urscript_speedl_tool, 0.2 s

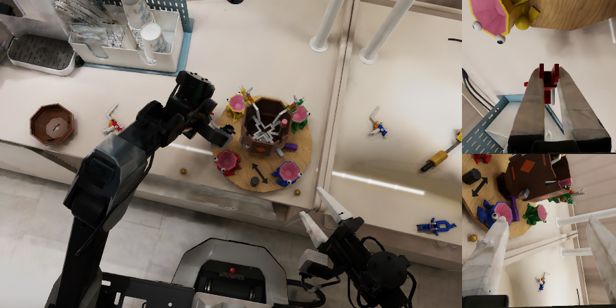R 165 718 102, -46 33 82, 25 -84 48, 70. L -60 840 352, 26 86 45, -58 51 -64, 16. Camera 935, 0 96 28, 100 0 0

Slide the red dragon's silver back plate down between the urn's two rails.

speedl(in_tool([0.142, -0.052, 0.117, 0.21, 0.63, -1.31]), a=5) # right
rq_move(73) # right
speedl(in_tool([0.104, -0.002, -0.128, 0.08, 0.50, -1.41]), a=5) # left
rq_move(255) # left
